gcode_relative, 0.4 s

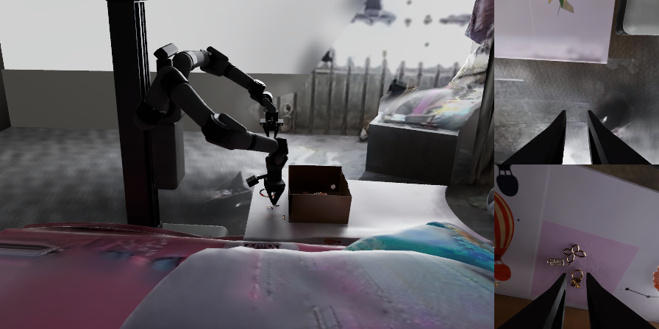R 411 -57 24, -1 -1 -100, -29 96 -1, 20. L 382 279 171, 0 0 -100, -100 -2 0, 20. Camera 485 -1816 819, -10 93 -34, 99 10 0

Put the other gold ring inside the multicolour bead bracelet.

T1 G91 G1 X2.0 Y0.6 Z-6.4 A0.0 B0.0 C0.0 S20.7
T2 G91 G1 X0.0 Y0.0 Z0.0 A0.0 B0.0 C0.0 S21.1
